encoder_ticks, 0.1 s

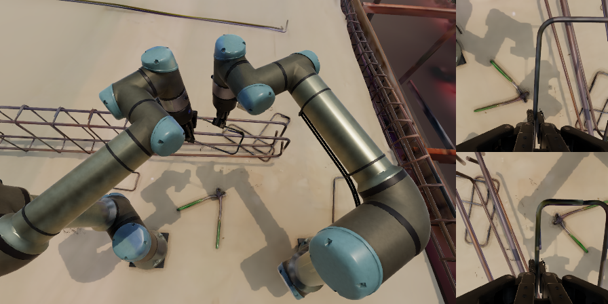R joints 121 -86 77 -85 -86 -38, 377 57 388, 1 9 -100, -94 34 2, 6. L joints 44 -110 99 -83 -97 64, 318 161 380, -5 -12 -99, 94 -34 0, 6. Camera -108 21 1030, 50 1 -86, 4 -100 1
3428,1070,2922,1084,1064,1617,6,2544,795,3180,1103,941,2775,6

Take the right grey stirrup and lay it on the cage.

3428,1070,2922,1084,1064,1616,28,2544,795,3180,1103,941,2775,0
